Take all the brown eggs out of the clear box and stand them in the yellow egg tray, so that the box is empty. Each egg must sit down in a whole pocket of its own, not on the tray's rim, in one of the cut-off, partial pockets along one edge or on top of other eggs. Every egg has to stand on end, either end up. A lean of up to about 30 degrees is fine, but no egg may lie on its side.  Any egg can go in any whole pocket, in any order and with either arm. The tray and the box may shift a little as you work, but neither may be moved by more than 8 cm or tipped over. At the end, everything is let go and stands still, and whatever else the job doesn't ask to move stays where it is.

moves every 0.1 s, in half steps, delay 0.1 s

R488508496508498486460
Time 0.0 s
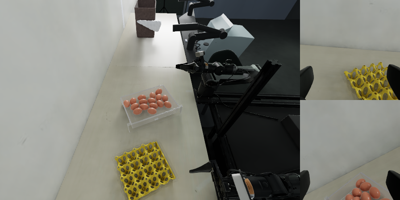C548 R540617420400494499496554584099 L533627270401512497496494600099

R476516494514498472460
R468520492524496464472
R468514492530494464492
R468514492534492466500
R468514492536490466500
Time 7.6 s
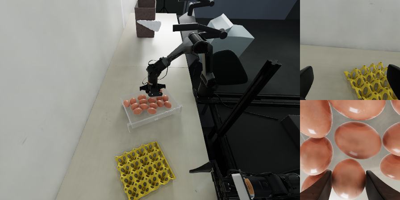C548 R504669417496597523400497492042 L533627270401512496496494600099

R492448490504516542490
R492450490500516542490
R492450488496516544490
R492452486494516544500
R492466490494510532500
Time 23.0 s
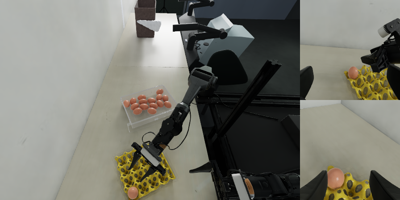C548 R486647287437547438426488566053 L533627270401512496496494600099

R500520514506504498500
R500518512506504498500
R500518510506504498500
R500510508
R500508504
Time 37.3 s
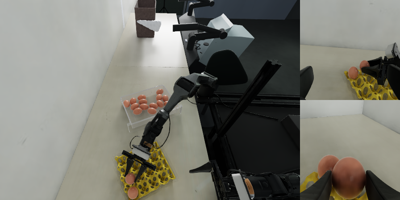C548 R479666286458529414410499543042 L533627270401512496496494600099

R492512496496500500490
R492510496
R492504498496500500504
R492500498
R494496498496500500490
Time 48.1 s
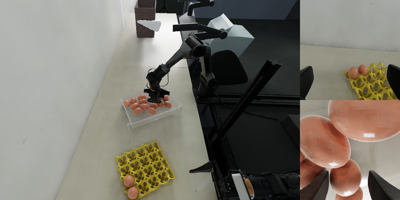C548 R514675413517594529404509526049 L533627270401512496496494600099

R504510506502502498485
R502506506502500500493
R502504506502500500494
R500486502502500508494
R500470500500500516494
R496454498502500528504
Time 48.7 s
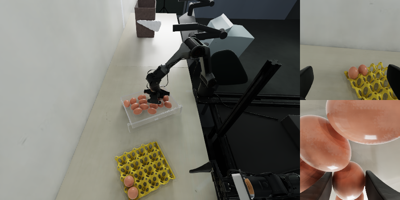C548 R515674414516594530404507527041 L533627270401512496496494600099

R490444492502498540500
R486444490502498546500
R486448488500500548500
R486450488496500548500
R486450488494500548500
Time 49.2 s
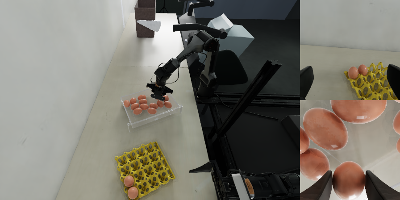C548 R514664413490595531406481528041 L533627270401512496496494600099

R486450486490500546500
R484450484488500548500
R488466486490500534500
R490480488494498520500
R492488490498498510500
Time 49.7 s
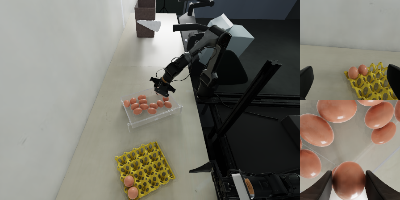C548 R513659412471592527412464530041 L533627270401512496496494600099

R494490492498498508500
R494490494498498508500
R494492494498498506500
R496494494498498506500
R496496496
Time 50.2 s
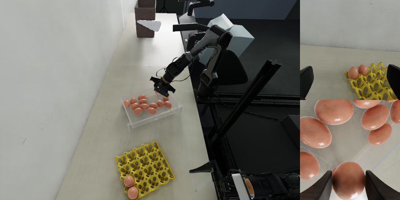C548 R513658411469591527413461530041 L533627270401512496496494600099

R498498498
hold
hold
hold
R490498472496492506500
R478494442494486512500
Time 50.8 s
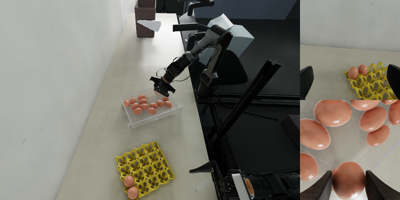C548 R512657409466591525413459528041 L533627270401512496496494600099

R478494440494486512500
R472494434492488514500
R469494426488488516500
R463496416486486520500
R470498434488490514500
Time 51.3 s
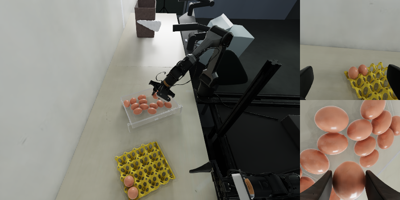C548 R508656396455588515415452523041 L533627270401512496496494600099

R470498434488490514500
R469498428484490514500
R465498416482490516500
R470498434486492512500
R471496432484494510500
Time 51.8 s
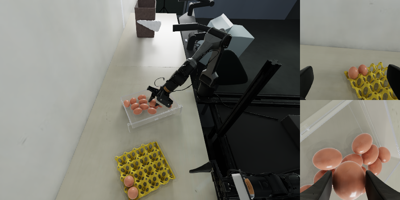C548 R503655381445584503419446522041 L533627270401512496496494600099

R469496426480494510500
R465496416476492512500
R473498432480494510500
R471498430480494508500
R469498424476494506500
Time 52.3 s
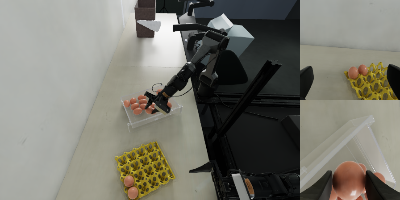C548 R497655367440579488422444526041 L533627270401512496496494600099

R465498414472492506500
R475498432478494504500
R475498432476494504500
R471498424474494502500
R467498414470494502500
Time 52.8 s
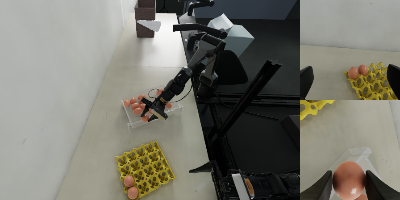C548 R491655352438574472422447532041 L533627270401512496496494600099

R467498408466492500500
R469498408462494498500
R471496416466494498500
R471496416464494498500
R469496414462492498500
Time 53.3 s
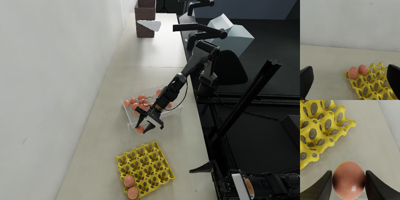C548 R486655335441565453420455540041 L533627270401512496496494600099

R473498424466492498500
R473498422464492496500
R469500418462492496500
R472500434468494496500
R472502434464492494500
